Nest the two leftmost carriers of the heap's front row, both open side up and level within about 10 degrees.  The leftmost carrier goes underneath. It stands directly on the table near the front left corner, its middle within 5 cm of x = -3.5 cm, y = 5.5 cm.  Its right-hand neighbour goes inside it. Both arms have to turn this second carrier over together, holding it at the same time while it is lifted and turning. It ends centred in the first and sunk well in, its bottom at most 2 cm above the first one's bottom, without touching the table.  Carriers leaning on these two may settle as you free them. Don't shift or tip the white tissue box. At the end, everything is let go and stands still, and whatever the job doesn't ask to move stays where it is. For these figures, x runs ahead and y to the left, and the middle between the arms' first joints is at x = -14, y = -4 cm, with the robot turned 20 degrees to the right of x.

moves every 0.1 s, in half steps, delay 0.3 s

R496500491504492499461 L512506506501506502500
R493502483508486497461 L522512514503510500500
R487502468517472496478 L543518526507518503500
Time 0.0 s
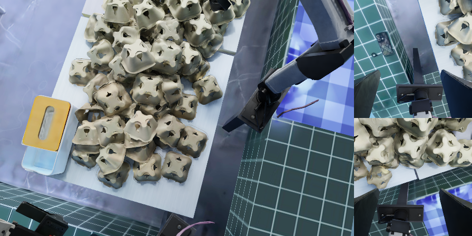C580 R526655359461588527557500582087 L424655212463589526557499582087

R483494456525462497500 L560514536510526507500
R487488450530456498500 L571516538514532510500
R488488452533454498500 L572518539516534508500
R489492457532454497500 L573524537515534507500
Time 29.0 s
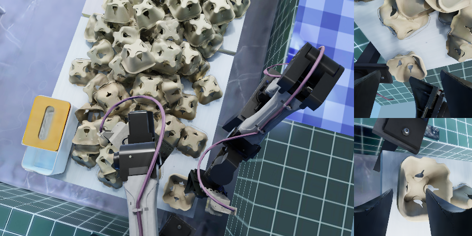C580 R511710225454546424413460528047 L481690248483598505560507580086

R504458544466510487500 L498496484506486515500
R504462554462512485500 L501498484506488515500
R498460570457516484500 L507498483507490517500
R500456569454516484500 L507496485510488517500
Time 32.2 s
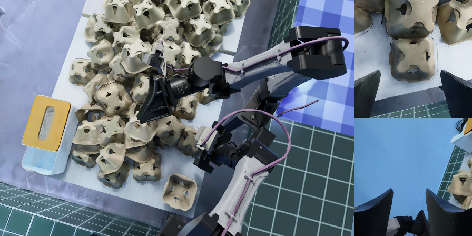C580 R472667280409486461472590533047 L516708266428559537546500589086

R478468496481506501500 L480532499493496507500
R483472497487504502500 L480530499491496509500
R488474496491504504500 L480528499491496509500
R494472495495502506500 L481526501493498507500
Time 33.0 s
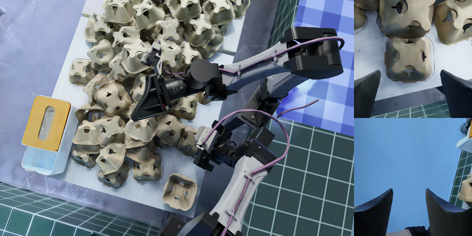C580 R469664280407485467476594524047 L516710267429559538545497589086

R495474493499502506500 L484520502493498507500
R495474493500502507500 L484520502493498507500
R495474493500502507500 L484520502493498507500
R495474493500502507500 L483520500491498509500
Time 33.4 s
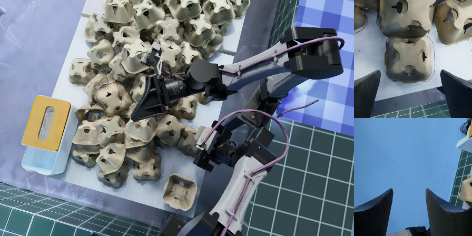C580 R469665280407485467476594524047 L516710267429559538545497589086

R495474493500500507500 L486518500493498507500
R495474493500500507500 L488516501495498506500
R497480495 L488514501495498506500
R498484494 L488514501495498506500
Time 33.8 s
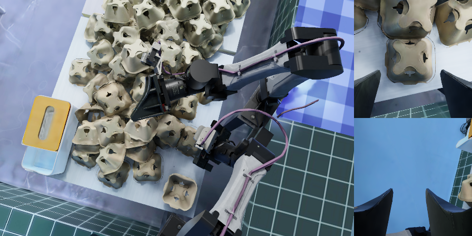C580 R468664280407484467476594523047 L515711267428559537545498589086

R499484496 L488514501495498506500
R498486497 L488514501495498506500
R499488498 L488514501495498506500
R499488498 L491510501496500505500
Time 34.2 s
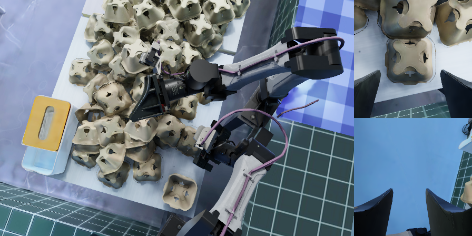C580 R468663279407483467475594523047 L515711267428559537545498589086

R499488498 L496502501
R499488498
R499488498
R499488498
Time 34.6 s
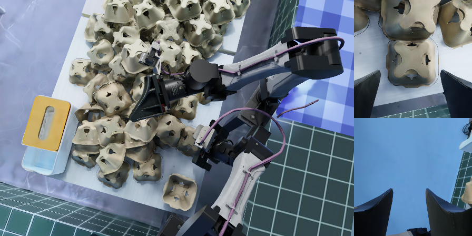C580 R468663279407483467475594523047 L514713267427558536544501590086

R499488498
R499492498
R500494497
R500496500
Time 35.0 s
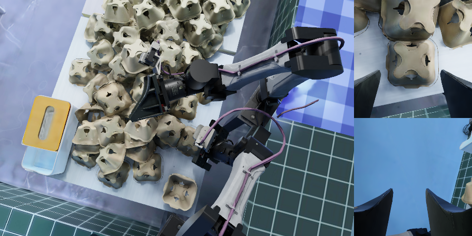C580 R468662279407483467474594523047 L514713267427558536544501590086

R500496500
R500496500
hold
L492516503
L487530506
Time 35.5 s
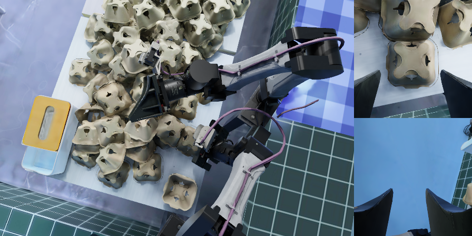C580 R468662279407482467474594523047 L514713267427558536544501590086

L486526505
L486526505
L489528505
L486532505
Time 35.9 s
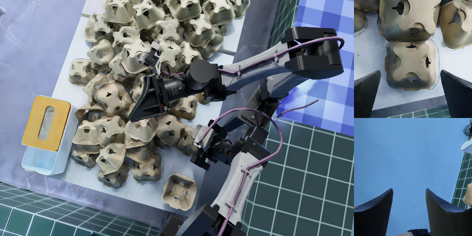C580 R468662279407482467474594523047 L512715268427558536544501590086

L490524503
L491520501
L495518503
L492520503
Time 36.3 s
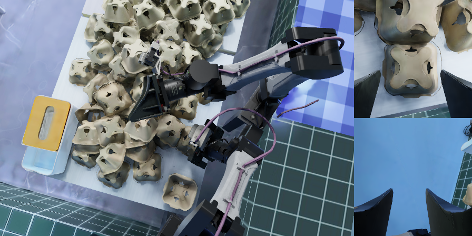C580 R468662279407482467474594524047 L511719268427558535544501590086

L491522504
L491522504
L492518503
L496514501
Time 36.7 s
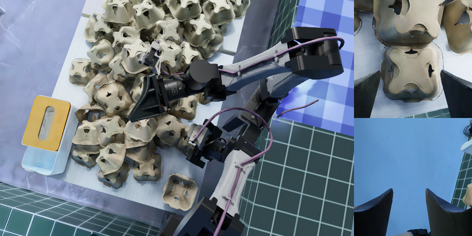C580 R468662279407482467474594524047 L510721269427558536545501590086

L497508500
L498506501
L500506500
L500506500
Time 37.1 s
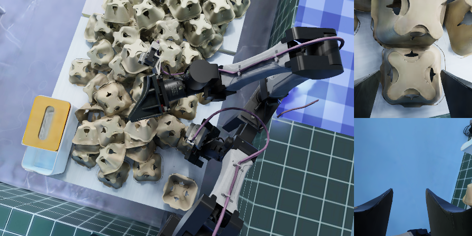C580 R468662279407482467474594524047 L509723269427558535545502589086

L500506500
L501506502
L501506502
L501506502
L501506502
L501506502
L501506502
L501504502
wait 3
L500502500500498500460
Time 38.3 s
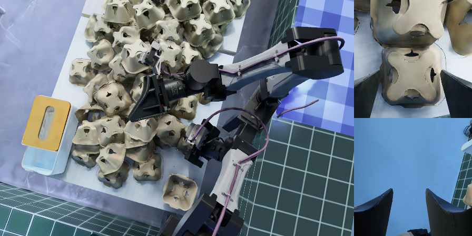C580 R468661279407482467473593524047 L509724269426558535545502589086

L500502500500498500460
L501500502502498499460
L501500502502500499460
L501500502502500499460
R516494501490502500500 L516490491498498494490
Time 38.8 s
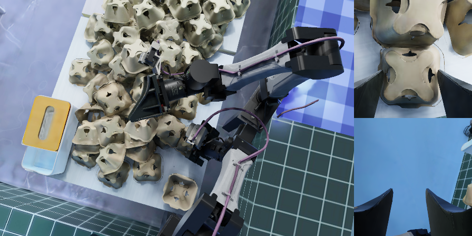C580 R468661279407482467473593524047 L509724269426558535545502589076

R533488501481502501500 L530480481496498488490
R550486504472500498500 L538452485499500488490
R556500507465500493500 L548426498505502487490
R557506508463500492500 L556402509514504485490
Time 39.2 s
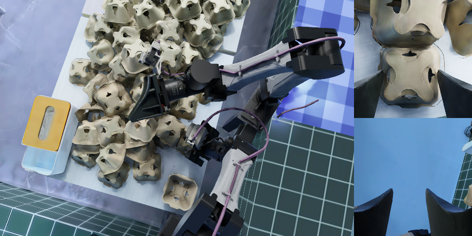C580 R470658279408478468470593521047 L508723268425557533544505590076

R559506507460500492500 L545390505518514484490
R557508508457500491500 L534384496517524483490
R549510510461500491500 L521396488511526487490
R543514509464500491500 L499408471501534494490
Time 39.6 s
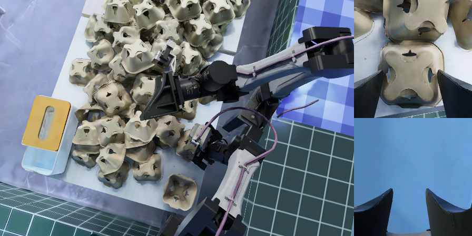C580 R481653279409470472468595504047 L512713266427559536547505588076

R542514507467500492500 L487420460496540498490
R533518506471500491500 L485430462496538501490
R531518505473500493500 L479424463494538499490
R530522504474500491500 L471428462494540499490
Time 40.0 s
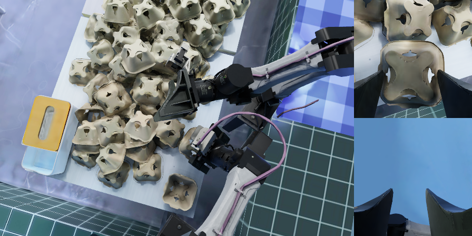C580 R488651279409466476468594490047 L512701263435560546558500582076

R530524501476498490500 L464426459494542499490
R527522500477498492500 L457422460494542499490
R526524499477498492500 L455426461496542501490
R525528497477498492500 L458436461496542501490
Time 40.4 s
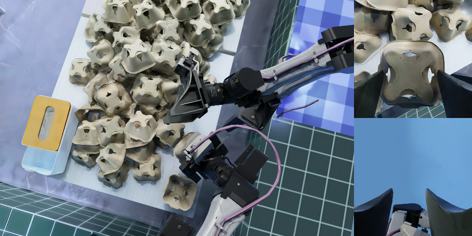C580 R493649278409463479467592478047 L508690259445561558571498570076

R523528494477498492500 L459436463498546501490
R521528492477498489500 L462434463501550502490
R515532494482498488500 L472444468500546503490
R517530493479498488500 L479442471503550505490
